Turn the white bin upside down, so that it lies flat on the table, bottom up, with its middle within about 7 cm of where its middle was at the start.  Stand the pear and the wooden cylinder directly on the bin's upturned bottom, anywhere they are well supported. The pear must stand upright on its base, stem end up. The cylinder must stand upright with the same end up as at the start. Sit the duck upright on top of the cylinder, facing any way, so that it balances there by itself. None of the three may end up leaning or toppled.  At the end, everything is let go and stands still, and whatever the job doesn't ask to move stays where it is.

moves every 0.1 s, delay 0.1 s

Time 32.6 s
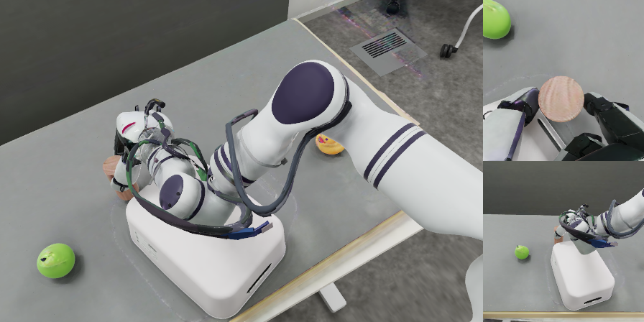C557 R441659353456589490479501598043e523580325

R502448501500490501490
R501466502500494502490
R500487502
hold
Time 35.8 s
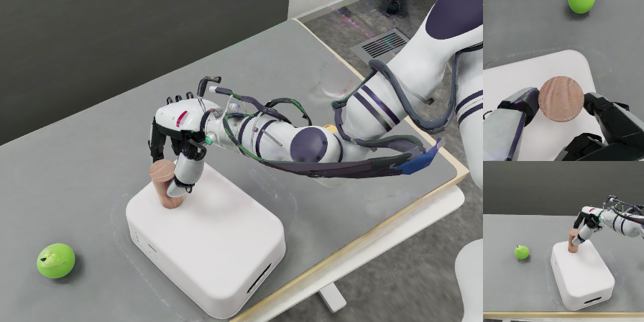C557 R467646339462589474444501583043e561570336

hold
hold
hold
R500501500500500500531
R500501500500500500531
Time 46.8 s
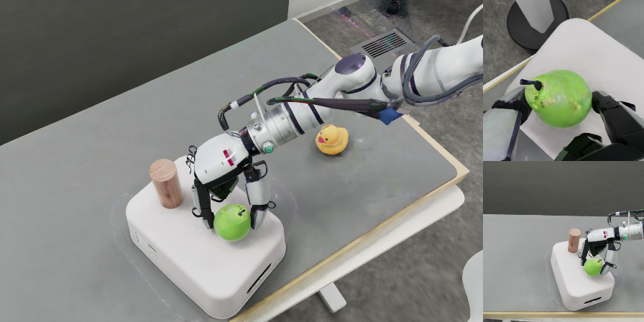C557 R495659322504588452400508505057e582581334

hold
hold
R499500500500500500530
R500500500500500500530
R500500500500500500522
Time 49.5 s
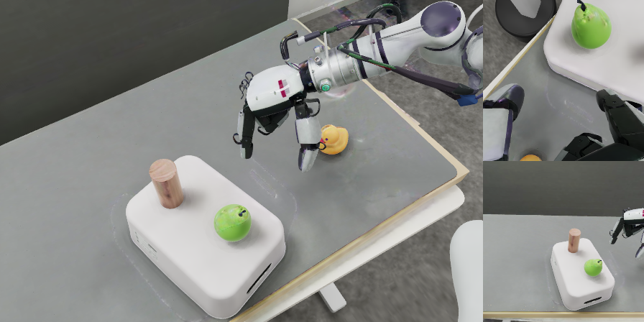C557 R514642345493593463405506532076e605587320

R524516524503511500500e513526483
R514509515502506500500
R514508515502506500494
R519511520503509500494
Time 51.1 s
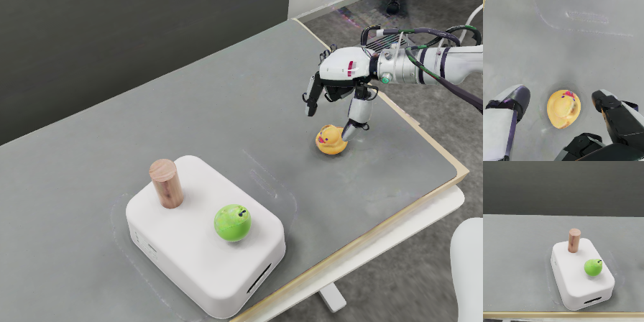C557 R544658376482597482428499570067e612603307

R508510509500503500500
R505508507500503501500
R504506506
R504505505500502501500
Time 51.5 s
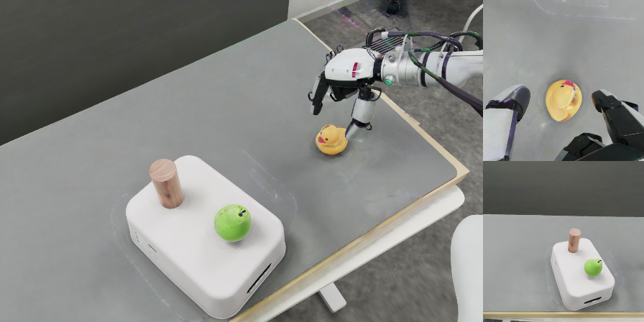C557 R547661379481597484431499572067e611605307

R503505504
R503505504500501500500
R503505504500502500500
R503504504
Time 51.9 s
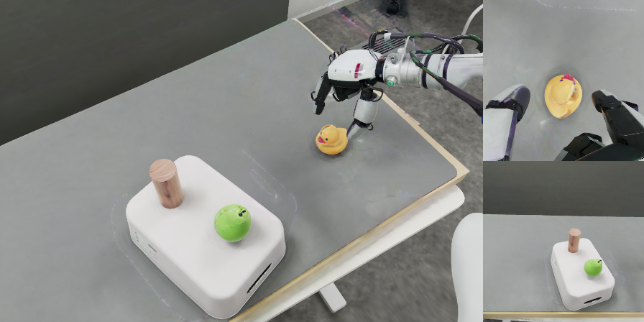C557 R548663380481597484432499573067e610606308

R502502502
hold
hold
hold
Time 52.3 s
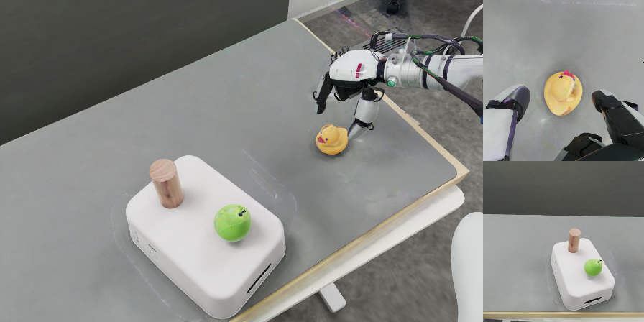C557 R549664381481597484433499574067e609607308

R498511499
R498522499500499500500
R499525499
R497520500
R497515499
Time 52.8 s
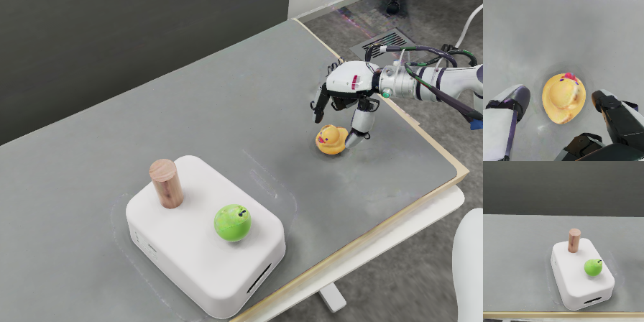C557 R548673381481597484432499573067e607611308

R498512499
R499507500500500500460
R500502500500500500460
R500500500500500500463
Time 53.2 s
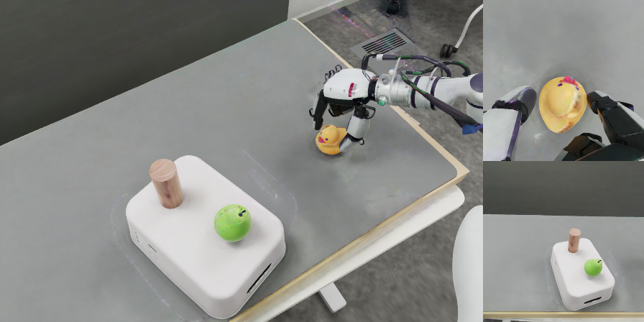C557 R548676380481597484432499573039e605613308

R500501500500500500480
R500501500500500500483
R500500500500500500483
R500500500500500500483
R500491500
R500481500
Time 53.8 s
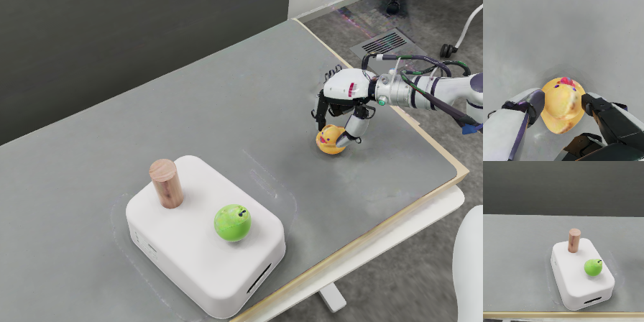C557 R548675380480597483432499573036e606612308

R501469501
R501462501501498499490
R500456501501494499490
R500452500501492499490
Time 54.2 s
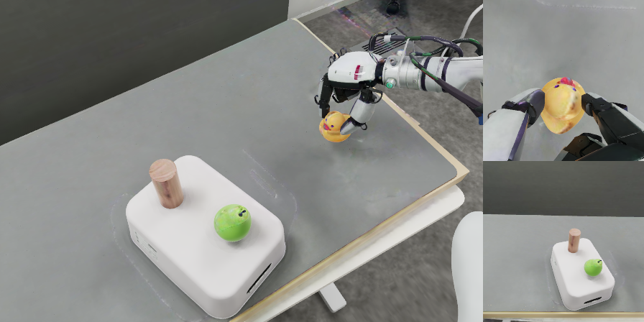C557 R548660381481597483430498572036e610605308

R500471499501495499490
R501493499
R501503498
hold
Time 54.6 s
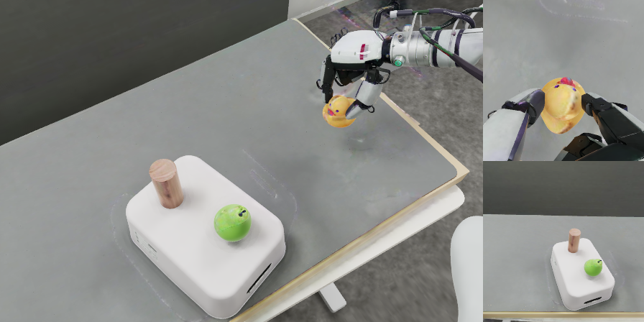C557 R548652380482597484427498569036e610600310

hold
hold
hold
R498485499500497500490
R496470498500495500490
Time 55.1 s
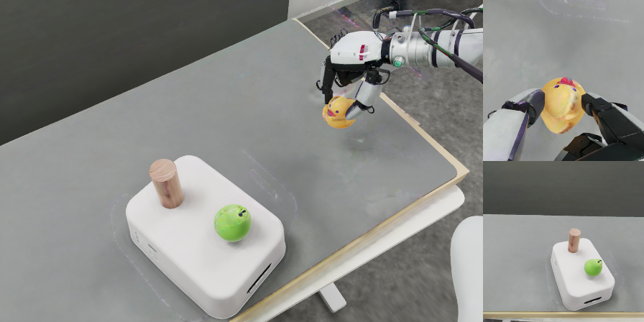C557 R548651380482597483426499568036e610599311

R484462493500493500490
R475463487500491499490
R470473485501490499490
R470482486501492499490
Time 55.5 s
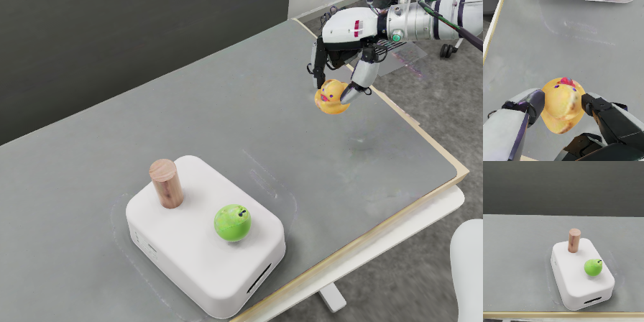C557 R539636377483597481420498559036e609594315

R470487485500493499490
R482493491501496499490
R481495491501496499490
R475495488500495499490
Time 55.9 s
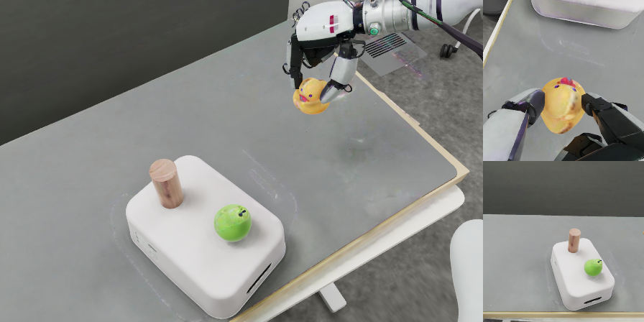C557 R529632372485597480416498554036e607590318

R467492484500493500490
R480496490501496500490
R481496490501496500490
R475495487500495500490
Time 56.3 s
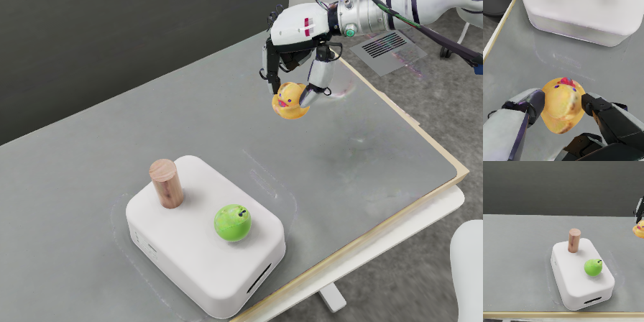C557 R519630368486597479413498548036e604586320

R467493482500493500490
R480496489500496499490
R481496489500496499490
R475496486501495500490
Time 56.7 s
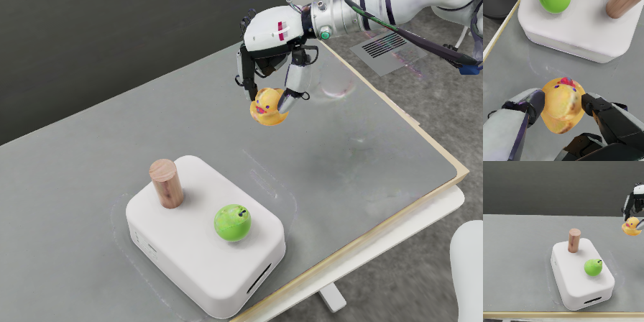C557 R510627363488597478410498543036e601582324

R468493481500493500490
R481497488500496499490
R481497488501496499490
R475496485501495500490
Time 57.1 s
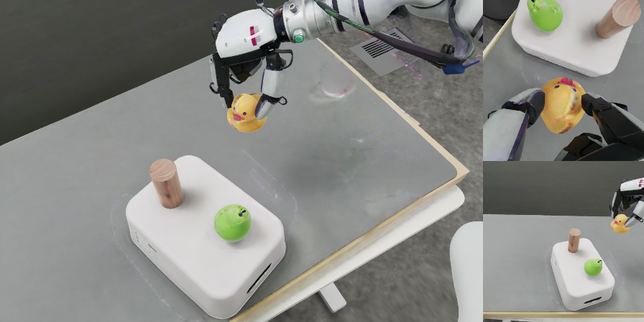C557 R500625357489597478407498537036e596577327

R469493480500493500490
R482497488500496499490
R481497488500496499490
R475496484500495500490
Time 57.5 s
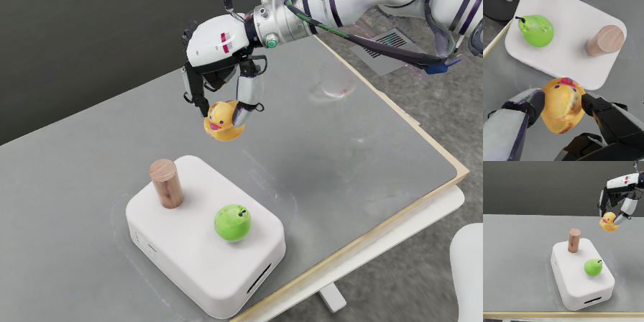C557 R490623351491597477405499530036e590572330

R470494479500493500490
R482497487501496500490
R481499488501497500490
R475500484500496500490
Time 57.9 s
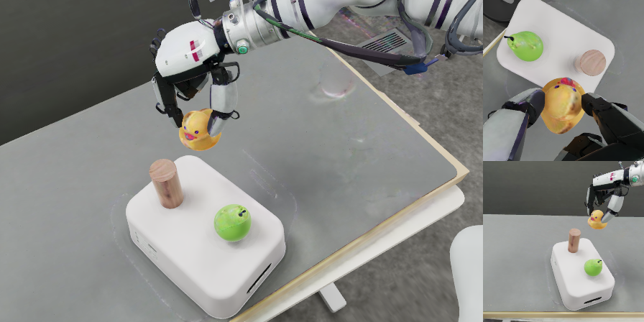C557 R481621345492597477403498524036e582568332

R471500480500494499490
R483501489500497499490
R487505492500498500490
R486508492
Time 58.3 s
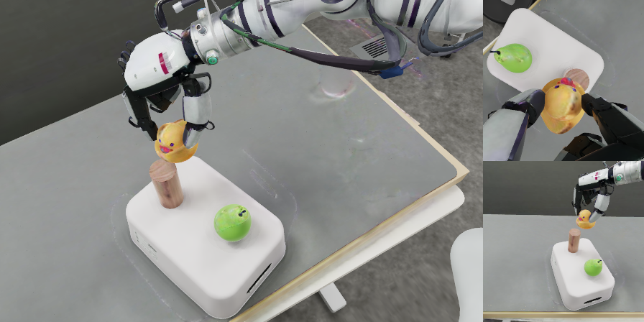C557 R472621340493597476402498519036e575566334

R486509489e486495501
R488507491e488494501
R493503494
R496505497
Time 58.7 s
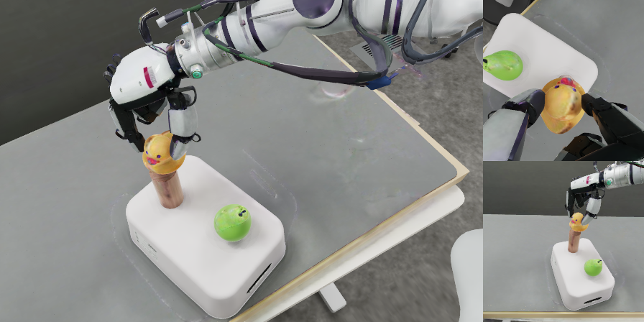C557 R467624337493597476402498518036e572565334

R498508498
R498509498
R497507498
R498508498
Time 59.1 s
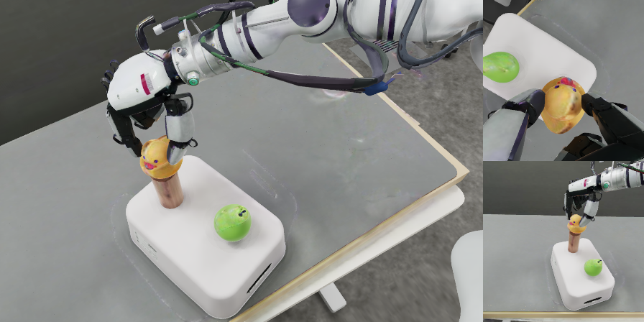C557 R467627336494597476402498519036e571566335

R498508498
R499505499
R499502499
hold
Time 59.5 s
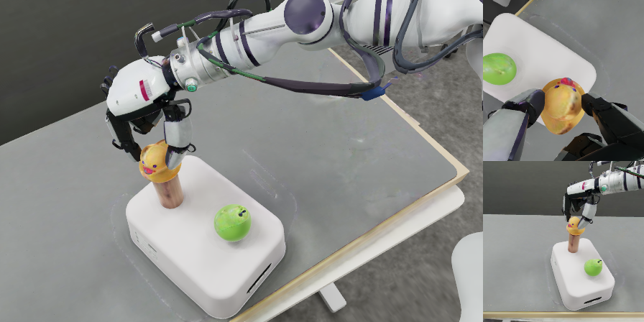C557 R466628336493597476402498518036e570567335

hold
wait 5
R501501500501499500531
R501501501501499500531
R501501501500500499523
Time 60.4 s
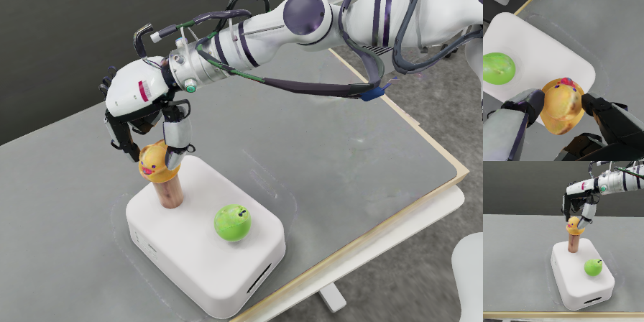C557 R466629335494597476402498517047e570567335

R500499501500500500514
R499498501500500500509
R499499500500500500507
R500500500500500500506
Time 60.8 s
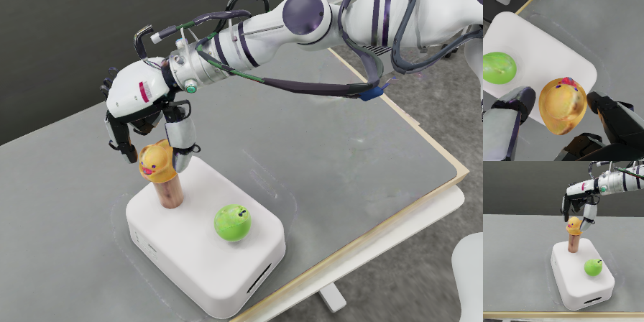C557 R466629336494597476402499518056e570567335

R500500499500500500505
R500500499500500500505
R500491501
R500483501
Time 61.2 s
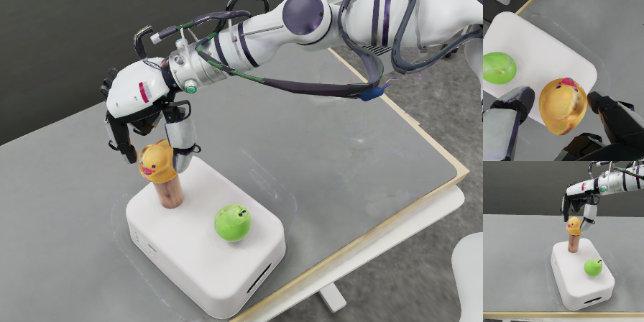C557 R466628335494597475402499518057e570566335

R500473502
R500468503
R500461504
R500457503
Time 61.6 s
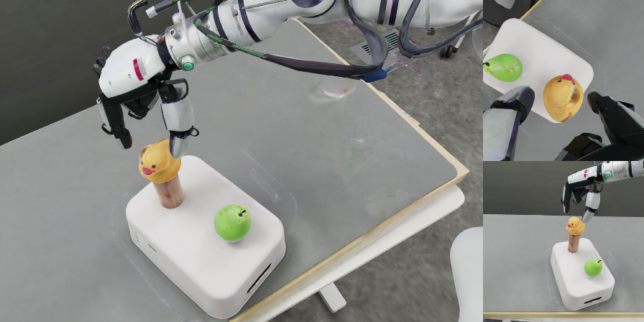C557 R466616336494597475402499518058e570561333

R500473502
R500491501
hold
hold
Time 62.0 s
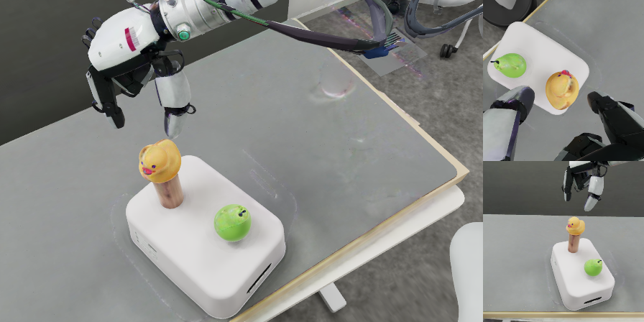C557 R466609337494597476402498518058e570557332

hold
hold
hold
hold
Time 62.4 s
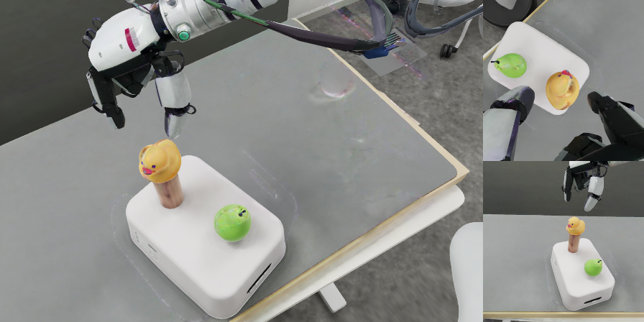C557 R466609337494597476402498518058e570557332

hold
hold
hold
hold
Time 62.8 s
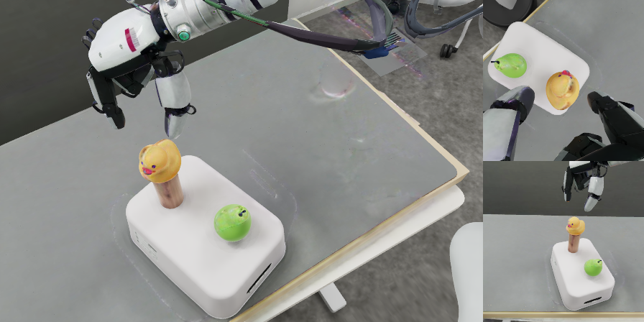C557 R466609337494597476402498518058e570557332

hold
hold
hold
hold
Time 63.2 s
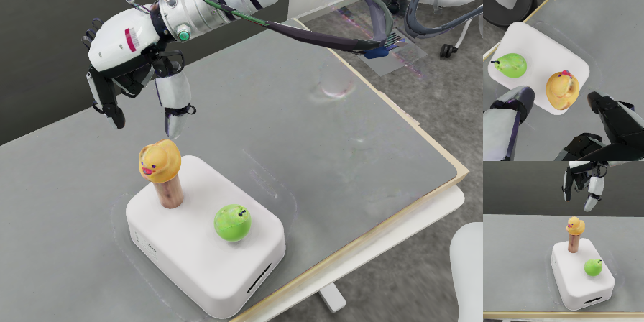C557 R466609337494597476402498518058e570557332

done
